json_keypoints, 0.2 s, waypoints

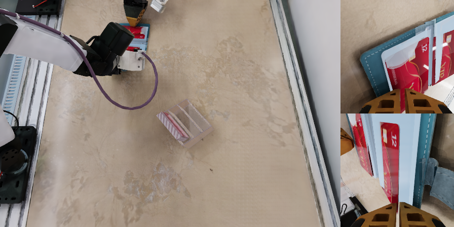R 232 28 31, 0 72 -69, -11 -69 -72, 0. L 285 155 22, -19 -63 -75, -21 -72 66, 0. Camera 382 -537 753, 2 44 -90, 100 -3 1
{"right": {"points": [231.3, -58.5, 114.5, 232.6, 35.1, 38.7, 230.4, 21.2, 24.2]}, "left": {"points": [307.9, 230.8, 112.1, 283.1, 147.6, 28.6, 287.4, 162.0, 15.4]}}

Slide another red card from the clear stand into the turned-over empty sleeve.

{"right": {"points": [233.7, -58.6, 124.9, 238.1, 38.2, 53.4, 236.5, 25.1, 38.3]}, "left": {"points": [303.7, 235.2, 95.1, 276.2, 162.3, 3.3, 280.5, 178.0, -8.3]}}
